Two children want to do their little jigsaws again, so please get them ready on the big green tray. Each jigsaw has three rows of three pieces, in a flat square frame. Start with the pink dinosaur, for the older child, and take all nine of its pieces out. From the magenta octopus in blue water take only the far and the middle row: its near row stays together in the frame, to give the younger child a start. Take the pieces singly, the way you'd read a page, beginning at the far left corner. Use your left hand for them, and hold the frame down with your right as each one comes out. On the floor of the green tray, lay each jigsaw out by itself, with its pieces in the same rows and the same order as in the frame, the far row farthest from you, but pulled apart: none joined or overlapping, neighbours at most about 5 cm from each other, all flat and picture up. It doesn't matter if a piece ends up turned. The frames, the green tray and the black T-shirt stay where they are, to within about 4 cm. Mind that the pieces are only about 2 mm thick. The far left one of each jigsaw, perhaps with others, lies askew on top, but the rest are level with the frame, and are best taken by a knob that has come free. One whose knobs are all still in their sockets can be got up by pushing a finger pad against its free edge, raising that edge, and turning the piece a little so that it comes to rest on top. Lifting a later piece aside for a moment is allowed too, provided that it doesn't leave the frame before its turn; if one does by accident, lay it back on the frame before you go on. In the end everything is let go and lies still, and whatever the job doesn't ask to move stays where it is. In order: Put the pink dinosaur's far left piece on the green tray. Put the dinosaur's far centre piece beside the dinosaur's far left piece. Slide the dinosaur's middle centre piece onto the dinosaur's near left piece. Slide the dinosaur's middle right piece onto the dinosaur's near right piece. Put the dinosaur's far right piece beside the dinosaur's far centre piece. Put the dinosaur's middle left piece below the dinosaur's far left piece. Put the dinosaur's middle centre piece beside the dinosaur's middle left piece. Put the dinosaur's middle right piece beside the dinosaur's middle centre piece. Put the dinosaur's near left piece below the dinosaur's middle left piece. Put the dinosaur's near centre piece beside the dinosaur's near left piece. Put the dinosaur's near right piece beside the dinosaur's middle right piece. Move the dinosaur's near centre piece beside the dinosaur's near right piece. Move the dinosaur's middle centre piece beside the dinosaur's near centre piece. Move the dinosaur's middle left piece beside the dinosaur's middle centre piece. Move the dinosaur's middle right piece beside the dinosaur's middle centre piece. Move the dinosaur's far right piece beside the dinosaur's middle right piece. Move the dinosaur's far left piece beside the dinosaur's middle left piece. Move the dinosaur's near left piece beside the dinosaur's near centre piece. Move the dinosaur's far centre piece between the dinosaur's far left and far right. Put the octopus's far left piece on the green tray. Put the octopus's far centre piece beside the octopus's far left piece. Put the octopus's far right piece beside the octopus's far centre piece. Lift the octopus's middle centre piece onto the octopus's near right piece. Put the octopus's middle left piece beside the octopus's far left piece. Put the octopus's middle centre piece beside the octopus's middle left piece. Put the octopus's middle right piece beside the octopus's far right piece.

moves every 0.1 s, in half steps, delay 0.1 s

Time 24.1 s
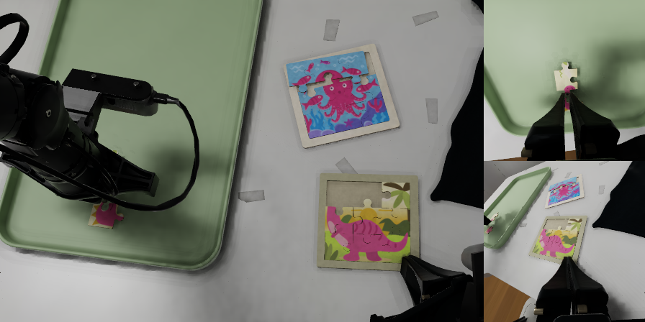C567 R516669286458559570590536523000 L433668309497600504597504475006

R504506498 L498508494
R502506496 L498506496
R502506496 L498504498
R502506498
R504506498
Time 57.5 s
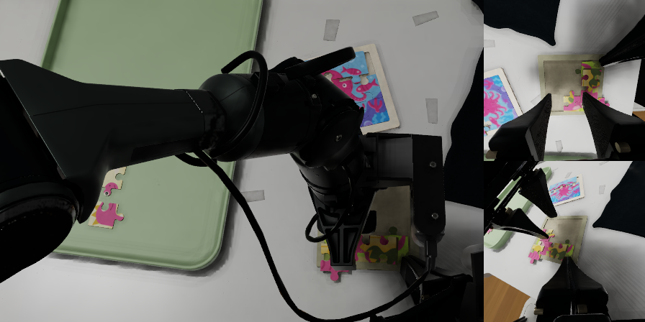C567 R516669286458559570590536523000 L504666303520598501493502400044

R502506498 L502498498
R502506498
R504506498
R504506498
R504506498
R504506498 L498508496500500500471
R502506498 L496514492500498500471
R502506498 L498516490500500500485
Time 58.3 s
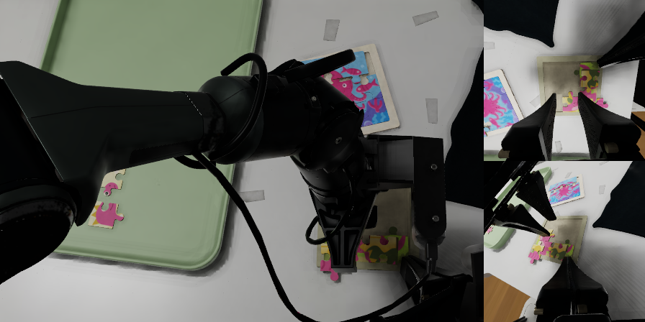C567 R516669286458559570590536523000 L504667302520598501493502400017

R502506496 L498518490
R504506496 L500522494
R504506498 L498526496
R504506498 L494530496498500504500
R504506498 L490532495496500506500
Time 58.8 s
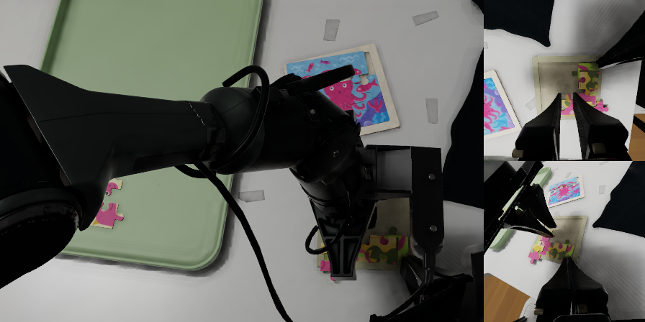C567 R516669286458559570590536523000 L504669301521598502493503400016

R504506496 L492526494496500506500
R504506496 L494518496
R504506498 L494512496498500504490
R502506498 L496512496498500504490
R502506498 L494514498
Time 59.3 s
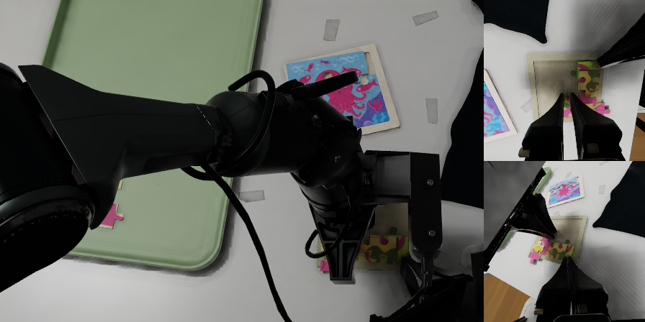C567 R516669286458559570590536523000 L504671301520598501493502400006

R504506498 L494512498
R504506498 L494512498
R504506496 L494512498
R504506496 L498498500500500502506
R504506498 L502486504500500500500
R502506498 L502478502
R502506498 L502468502
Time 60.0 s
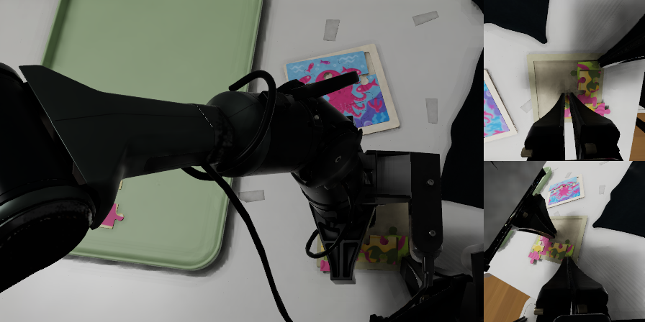C567 R516669286458559570590536523000 L504671301520598501493502400006

R504506498 L504470504
R504506498 L504474504
R504506496 L506476506
R502506496 L506478506
R504506498 L508478506
